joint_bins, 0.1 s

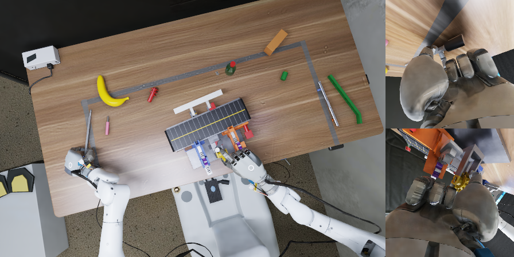R joints -82 -47 -33 -128 -74 -19 -22, 381 -20 126, 64 31 -70, -71 -9 -70, 51, tips -67 -135 231, -66 -199 231, -28 -145 132, -7 -147 129, 13 -153 122. L joints 45 50 23 -93 -6 65 16, 563 523 11, 21 -8 -98, 22 97 -3, 5, tips -61 159 213, -63 175 216, -33 152 123, -12 154 120, 8 159 113. Camera 404 98 1133, 10 -3 -99, -28 -96 0

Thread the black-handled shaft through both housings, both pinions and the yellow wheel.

128 128 128 128 128 128 128 104 128 128 128 128 128 128 128 128 128 128 128 128 128 128 128 131 135 124 116 126 133 124 0 128 128 128 128 128 128 128 128 128 128 128 128 128 128 128
